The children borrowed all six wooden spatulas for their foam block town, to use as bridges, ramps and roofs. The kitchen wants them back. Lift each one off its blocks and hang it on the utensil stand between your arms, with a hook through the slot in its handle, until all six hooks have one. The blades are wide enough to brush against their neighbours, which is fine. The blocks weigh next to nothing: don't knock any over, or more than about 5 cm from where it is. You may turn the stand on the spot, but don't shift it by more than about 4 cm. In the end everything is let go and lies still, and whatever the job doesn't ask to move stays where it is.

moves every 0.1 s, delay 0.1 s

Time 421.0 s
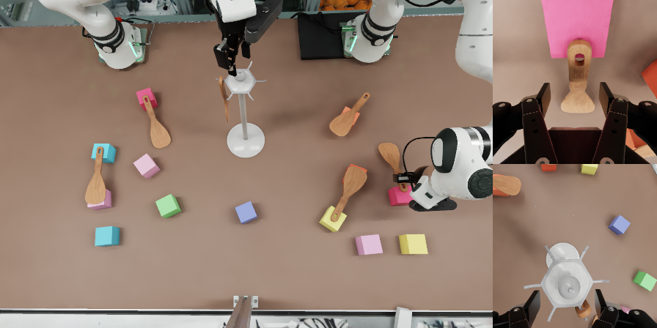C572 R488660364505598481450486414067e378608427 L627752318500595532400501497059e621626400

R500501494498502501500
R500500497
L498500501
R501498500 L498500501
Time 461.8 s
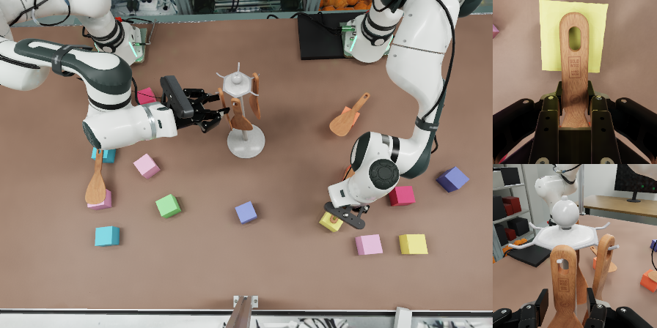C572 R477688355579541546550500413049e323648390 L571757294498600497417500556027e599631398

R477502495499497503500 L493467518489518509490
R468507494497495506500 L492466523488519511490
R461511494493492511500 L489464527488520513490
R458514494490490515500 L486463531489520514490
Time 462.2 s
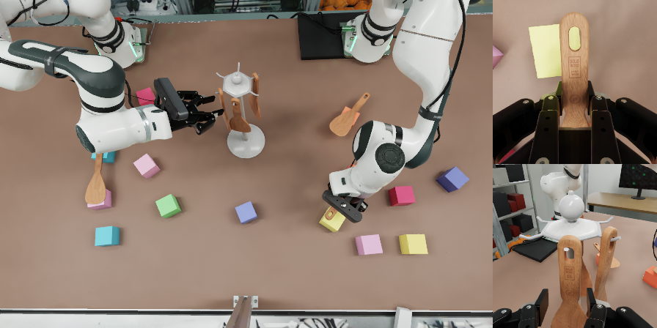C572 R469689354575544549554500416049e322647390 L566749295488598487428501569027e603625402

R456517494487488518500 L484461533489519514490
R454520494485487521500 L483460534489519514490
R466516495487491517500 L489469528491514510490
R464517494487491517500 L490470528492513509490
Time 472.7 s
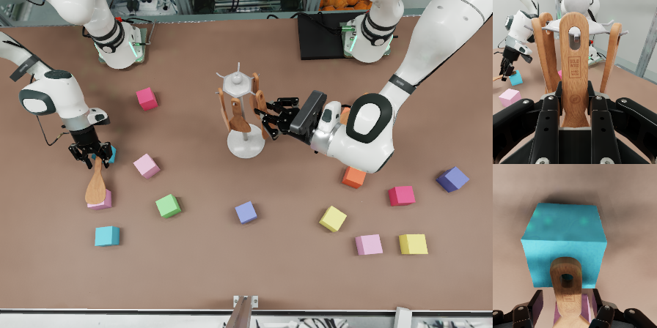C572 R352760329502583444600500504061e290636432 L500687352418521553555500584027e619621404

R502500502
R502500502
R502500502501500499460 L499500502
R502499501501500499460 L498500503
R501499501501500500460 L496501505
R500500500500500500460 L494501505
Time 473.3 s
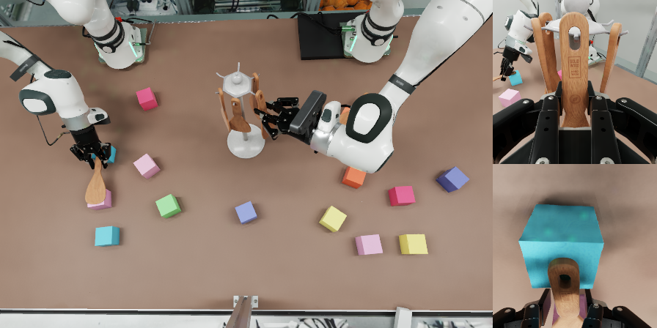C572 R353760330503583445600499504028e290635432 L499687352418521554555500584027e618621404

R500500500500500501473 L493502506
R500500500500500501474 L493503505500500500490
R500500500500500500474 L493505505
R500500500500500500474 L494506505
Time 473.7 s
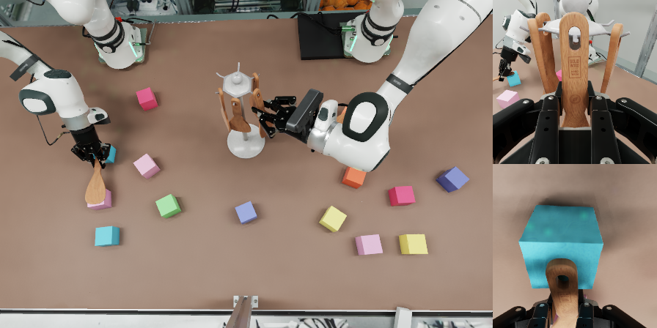C572 R352759330503583445600500504027e290635432 L498687354419522554556500583027e618621404

L495507504
L496508503
L497506502
L498505501
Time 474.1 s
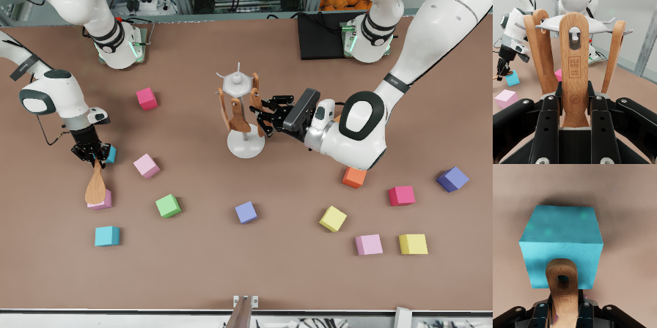C572 R352759330503583445600500504027e290635432 L496688354419522555556499583027e617621404

L498504501
L498503500
L498503500
L498502500
hold
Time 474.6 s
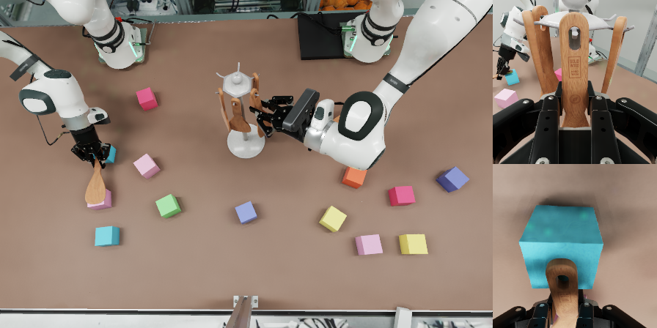C572 R352759330503583445600500504027e290635432 L496689355419523554556499583027e617621404

hold
L499498500
L499498500
L499498500
L499498500
L499498500
L499498500
L500498500
L500498499
hold
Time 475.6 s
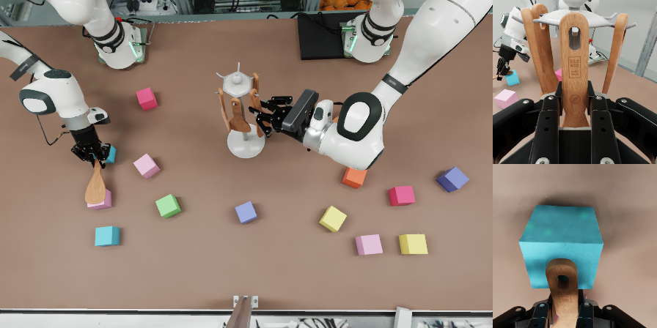C572 R352759330503583445600500504027e290635432 L496690355419522554555500583027e617622404

hold
hold
R500494500 L501499500500500500521
R501487500501501500490 L501499500500500500521
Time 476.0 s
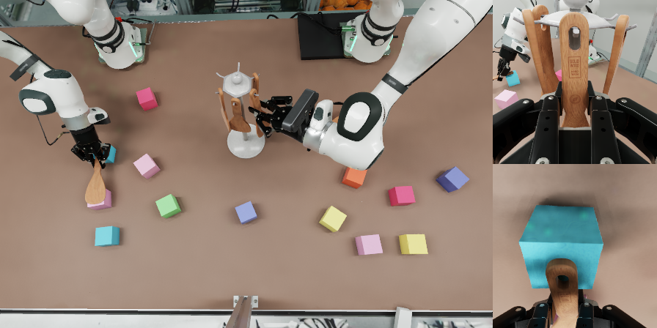C572 R352759330503583445600499504027e290635432 L496689355419521554555500583027e617622404

R504481502503505501490 L501499500500500500521
R507477504505508501490 L501500500500500500514
R510476507508513502490 L505499499499499499500
R511477509511517503490 L509499498499498498500
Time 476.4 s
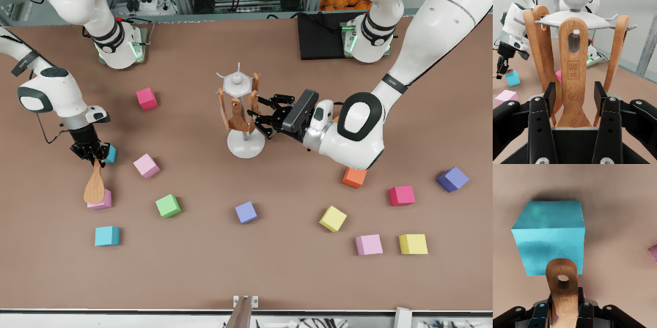C572 R356754330502586449600496496027e293631433 L496689354418521554555500583047e617621404

R514477510512520503490 L513499498497495495500
R517476510513521503490 L517499500495492492500
R522475509512521501490e542466493 L521500504492488487500
R526473508512522500490e536473493 L526500508490486483500
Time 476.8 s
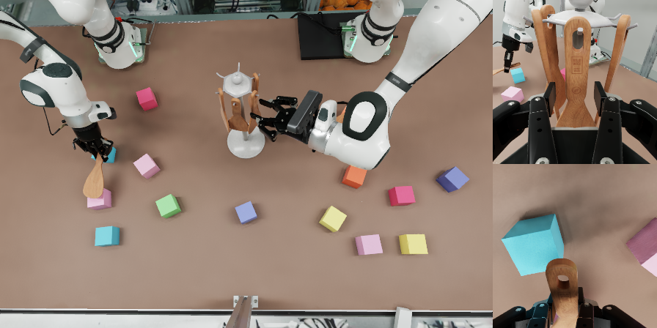C572 R362747335493593464597498474027e302622432 L498689352416524548550500587047e618618408

R529472508511522499490 L531502513490484479500
R531470505509522498490 L536503516490483477500
R524475498505518498490 L532504515492485480500
R526474496504517497490 L535504515494485480500
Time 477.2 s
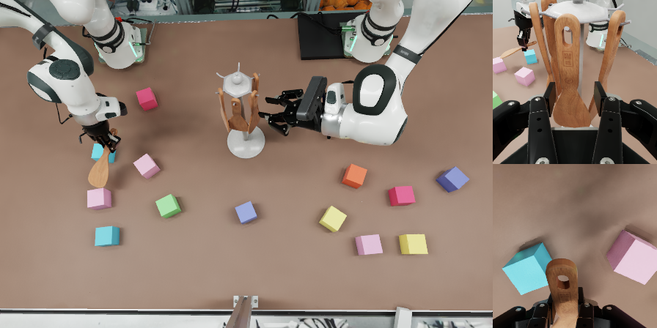C572 R371740342489597480590501455027e309616431 L505689353415540534537501593047e615608423

R528474497505518496490 L536504514495485480500
R528474496505517496490 L534503511496486482500
R533471495504517495490 L537502511496485482512
R536470496504517495490 L539500512497484482512
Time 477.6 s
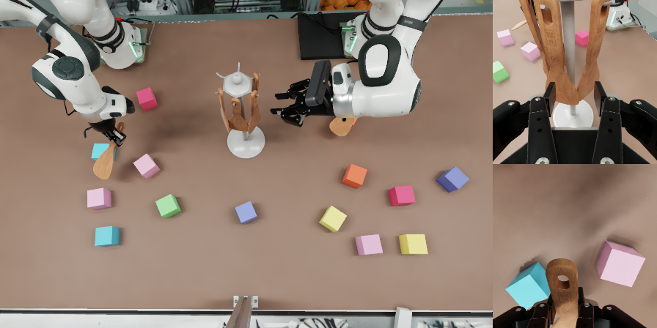C572 R379735346490599489582502442027e312615430 L513691357418553522526500596047e609601441

R536470497504517494490 L539499512497484483512
R538469498504517494490 L542498514497484483500
R540468498504518493490 L543498515497484483500
R541468499504518493490 L544498515497484483500
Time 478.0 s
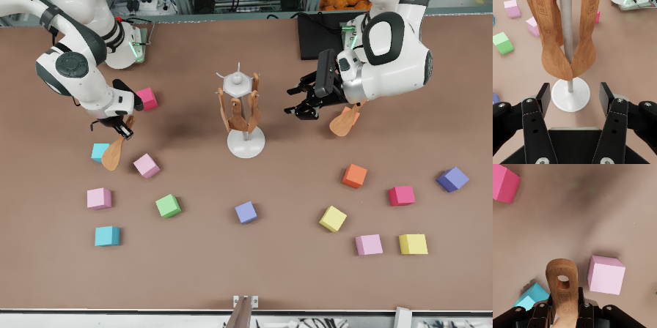C572 R390729350494600497571502430027e314614429 L523694359425565511514499599059e602599457

R542467499504518492490 L545498516498484483500
R542467499504517492490 L545498517498484484500
R543467500504517491490 L546498518498484483500
R531473495502513493490 L535496515498488487500
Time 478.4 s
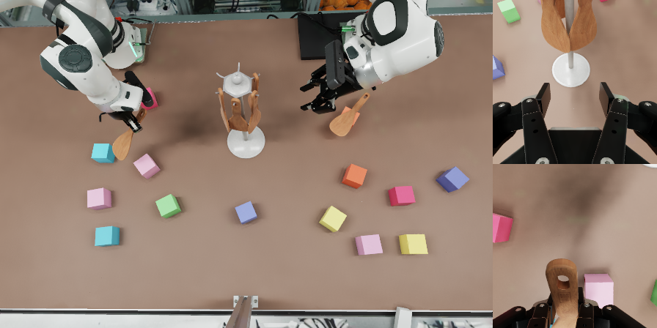C572 R402722355501600503559502420027e316614427 L535696363433575501500498600059e596601472

R532473496502513493490 L535497516499489486500
R534472497503515492490 L538499518500489485500
R540468499503517490490 L543501519501488483500
R532472495502513492490 L533498516500490487500
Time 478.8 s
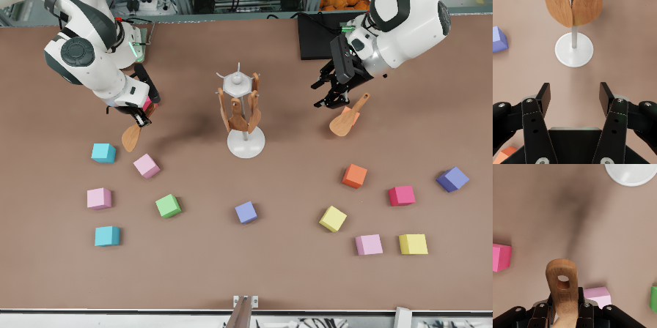C572 R411717359507600506549502413027e318613427 L545699366442582495489498599059e592605482

R534471496502513491490 L534498518500490486500
R538470497502515490490 L537500520501489485500
R543467498502517488490 L542501521502487484500
R548465499501518487490 L545503523502486484500
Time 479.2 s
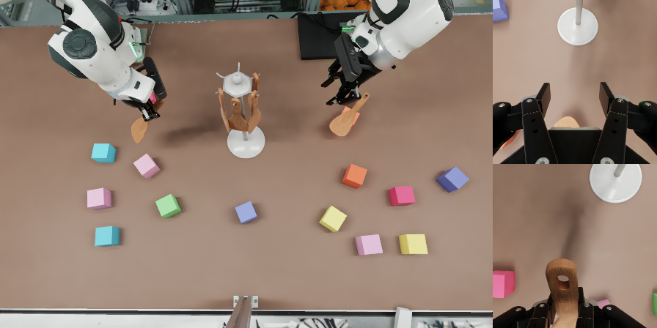C572 R420712363513599508538503407027e319612427 L554702369453588492479498598059e589608490

R549464499501518486490 L546504524502485483500
R546466499501518486490 L544504523503486484500
R546467500501518485490 L544506523503486483500
R547467501501519485490 L544509524505485482500
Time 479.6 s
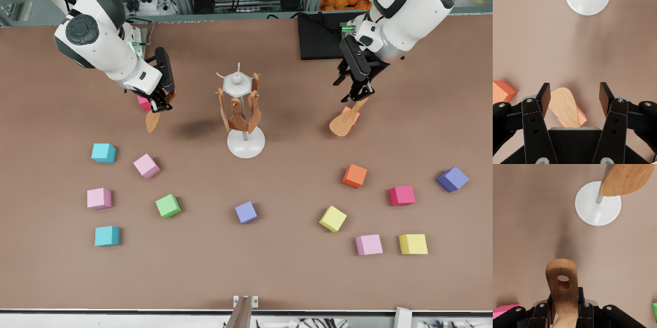C572 R432705366524597507522501402027e320612427 L566706374466594490467498594059e585613497

R542470500500517486490 L539508522505486484500
R542470501500519485490 L539511521506485483500
R543469501499520484490 L541513521506484482500
R536472498499518486490 L536510518506486484500
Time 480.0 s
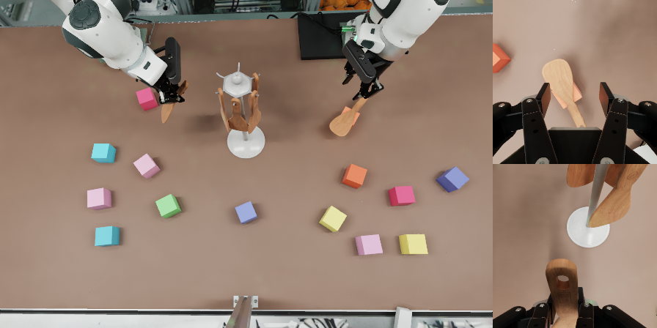C572 R444700370535594503505501400027e321611428 L576713379480598492454497589059e582616500

R534472497498519486490 L535513518507486483500
R533471495498520485490 L536516518508484483500
R527474492497517487490 L529511515506487485500
R526476491496519487490 L528516514508486484500e478511495
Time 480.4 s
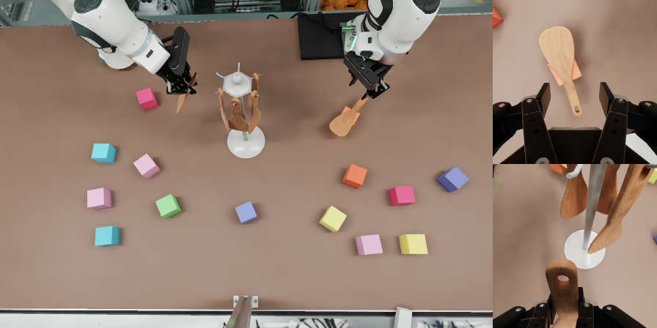C572 R453696374545589497489502401027e321610430 L585721383493600499442497582059e577618499

R528475490495521486490 L528520513509484483500e477507486
R523477488495518489490 L522514511508487486500
R521479487494517490490 L520519510509488487500
R520478485494517489490 L516524509509488489500
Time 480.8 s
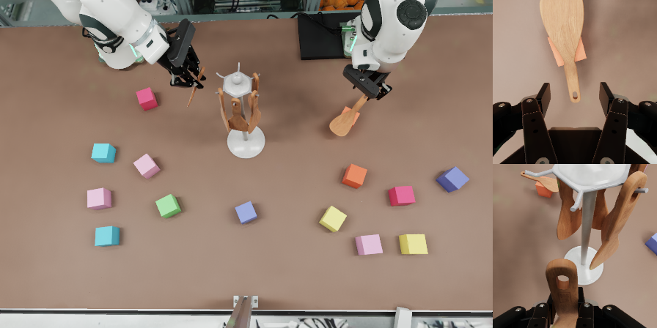C572 R459694376552585488474502404027e325607435 L591729386505600506432499574059e571620494

R520476484493517488490 L514528508510488489500
R518476484493515489490 L510529505508491492500
R516477484492513491490 L505525501505494494500
R515476484493511492490 L500519498503496497500
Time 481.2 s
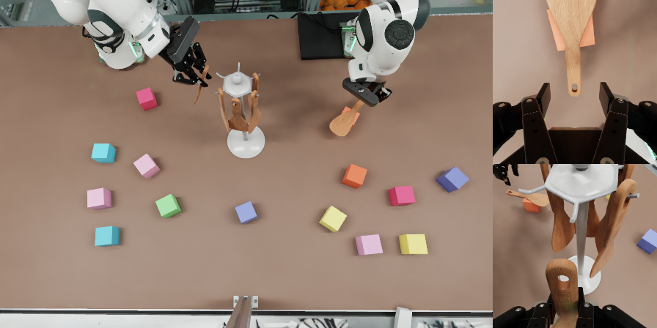C572 R462693376555581479461503408027e330603440 L596738390512598514426500567059e568620488

R514475483493509492490 L497514497502497498500
R514474484493507492490 L496511497
R513473484494505493490 L495506496
R513472484494504493490 L495504496
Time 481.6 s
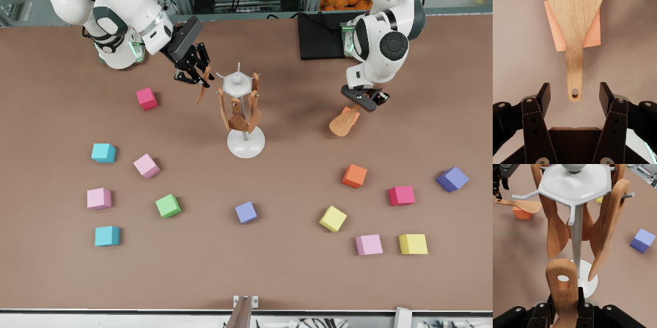C572 R464694376554579472453501412027e335601444 L597745391514598517425499566059e568617481

R514471484494503493490 L495503495
R515470484494503492490 L495504495
R515470484494503492490 L496505496
R516470484494503493490 L495506496
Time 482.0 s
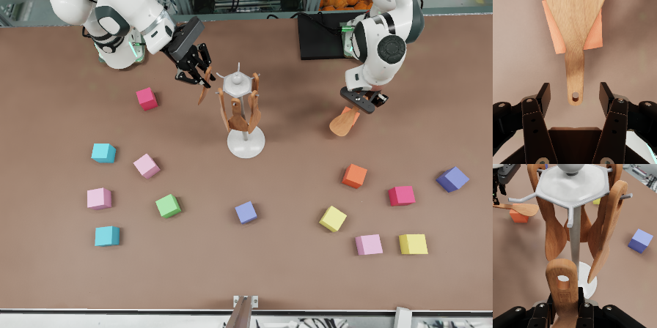C572 R465694375555578471451502413027e337600445 L598747391515597517425500566059e568616478

R514471485494502493490 L495503496
R513470485494501494490 L494501497
R512470485494501494490 L494499496
R512469485494501494490 L494498496
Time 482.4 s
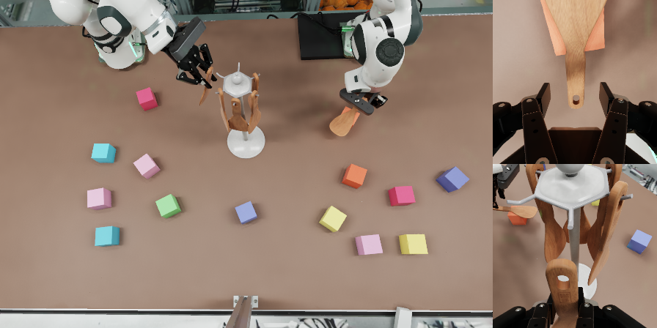C572 R466694375555578470450501414027e339600446 L598748391515597517425500566059e568615476

R512468485494501494490 L494497496
R512468485495501494490 L494497496
R510473487496500495490 L494497497
R507480490497500496490 L495497497
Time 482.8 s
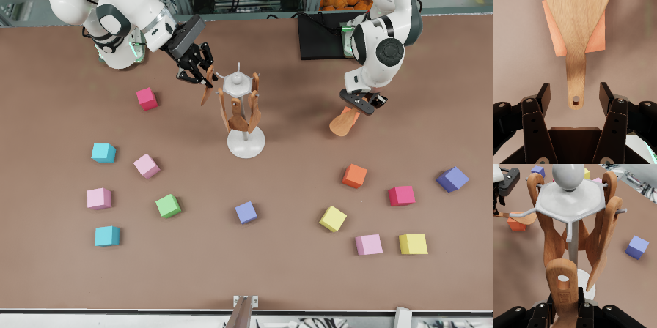C572 R468689373557575467449500414027e339600446 L597748390514597517424500565059e568615476

R504489495 L495497498
R501496499 L497497499
L499498500
R499501501 L500498501
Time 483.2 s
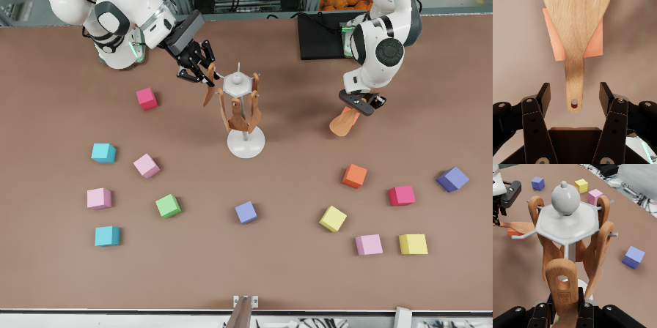C572 R469686371559573465449500414027e339600446 L596748389513598516423500564059e569615476

R500501502 L501499502
R500501503 L502499502
R501501503 L503500502
R500500503 L503500502
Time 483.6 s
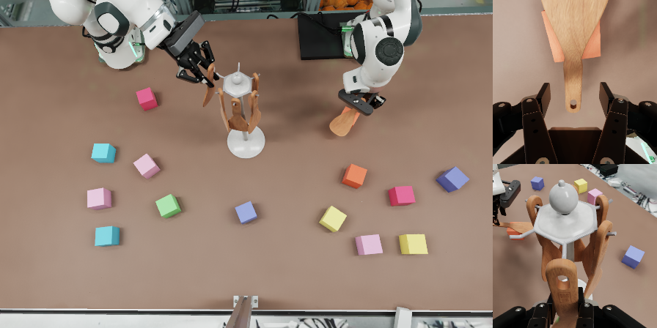C572 R469686371559573465449500414027e339600445 L595747389513598516424500565059e569614476

L503500502
L502500502
L502500502
L502500502
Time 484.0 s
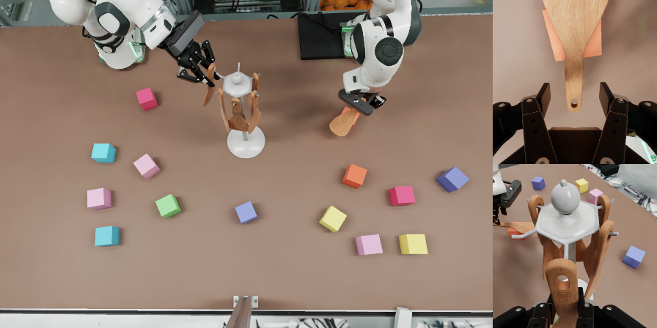C572 R469686371559573465449500414027e339600445 L596747389514598516424500565059e569614476

L501500501
hold
hold
hold
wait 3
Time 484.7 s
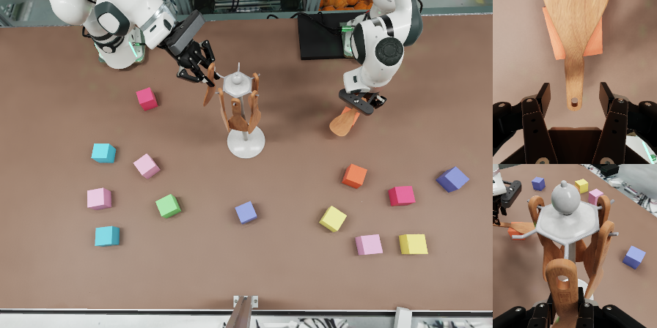C572 R469686372559573466449500414027e338600445 L596747390514598517424500565059e569614476

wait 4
R501501498 L501504500
R502501497 L501508501
R503502496499500500490 L502516503
R504502495 L503522503
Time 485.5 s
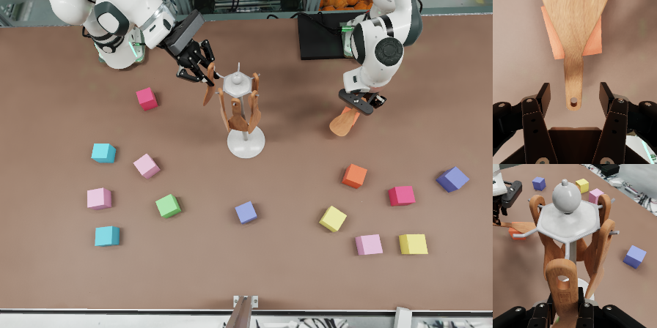C572 R469686372559573466449501414027e338600445 L596748391515597517424500565059e569614476

R505502495 L504523501
R506503494 L503523500499498502500
R506503494498500500490 L501520499499497503500
R507503494 L499518498498497503500
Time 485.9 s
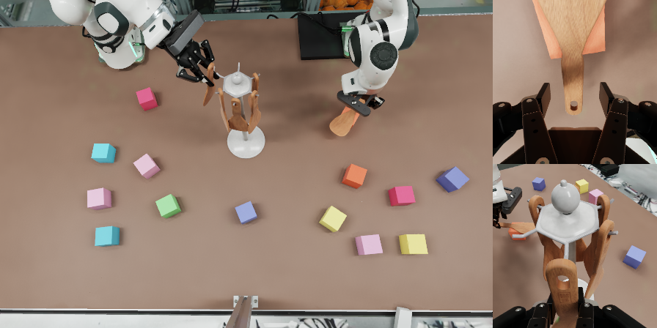C572 R469686372559573466449501414027e338600445 L598753392517597518425501566059e569614472

R507504494 L498517498498497503500
R507505494 L498515497497498503500
R508506493 L498515498497498503500
R509506492497500501490 L499515498497498503500e495503488
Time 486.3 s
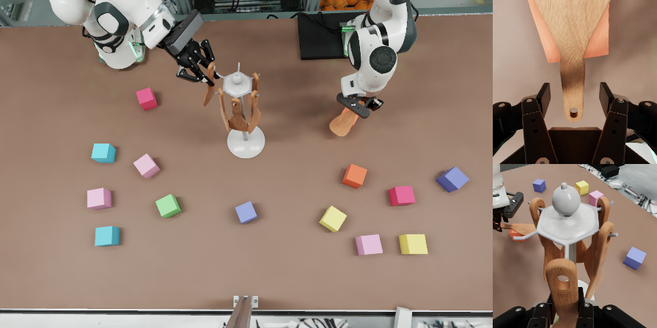C572 R469686372560572466449501414027e338600445 L598756392516597518425500566059e569613468

R509506492 L499513498498498503500e494504490
R508506492 L500510497498498502500
R507505492 L501507495497499502500
R506504492 L500505494497499502500
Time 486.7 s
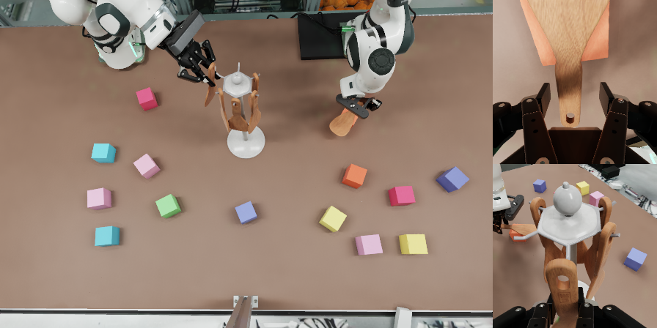C572 R470686372560572465450500414027e340600445 L598758394516597519423500564059e569613467

R506503492 L500504493497500502500
R505501492 L500504494497500502500
R503500494 L501504495498500502500
R502499496 L502503496
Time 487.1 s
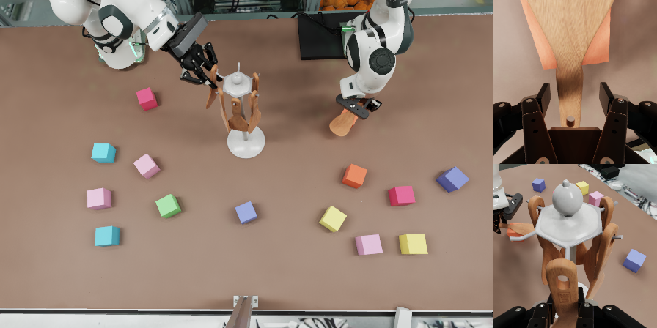C572 R471688370559572464450498414027e342599445 L597759392514597518423500564059e569613466

R500498499 L502501498
R499498501
R498498502
R498499502
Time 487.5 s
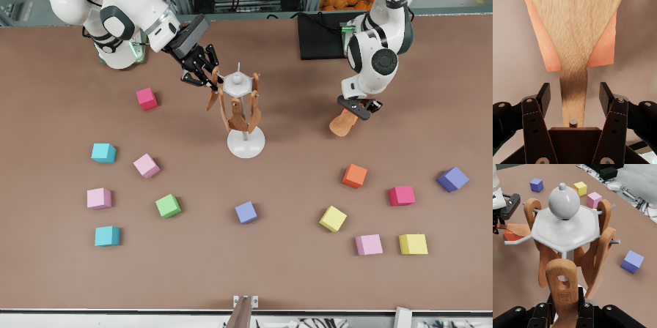C572 R472687369559572463449498414027e344599445 L598760392513598517423499564059e568614465

R499499503
R499499503
R499499503
R498499502
R498499502
R498499502
R498499502
R498500502
R498500502
R498501502
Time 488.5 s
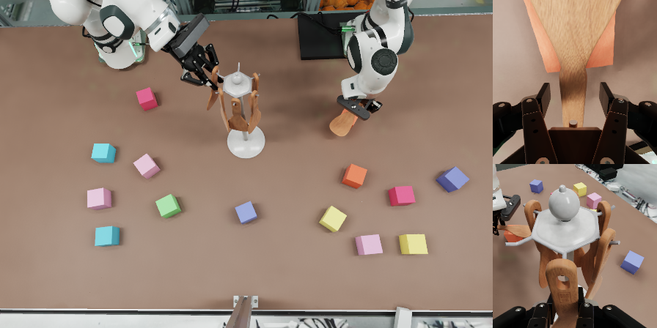C572 R472687369559572463449498414027e344599445 L598760392513598517423499564059e568614465

R498501502
R498502502
R499501501
hold
